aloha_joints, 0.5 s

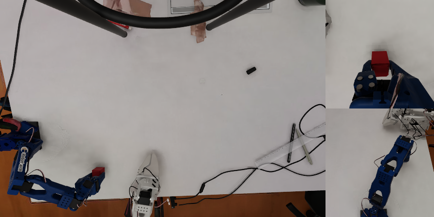R joints 31 26 -15 75 35, 223 -128 40, 6 -4 -100, -100 -2 -6, 29. Camera 448 295 758, 0 -26 -97, 100 -1 0
[0.536, 0.461, -0.269, 1.307, 0.602, 0.26]

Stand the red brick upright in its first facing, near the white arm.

[0.522, 0.712, -0.655, 1.580, 0.492, 0.00]
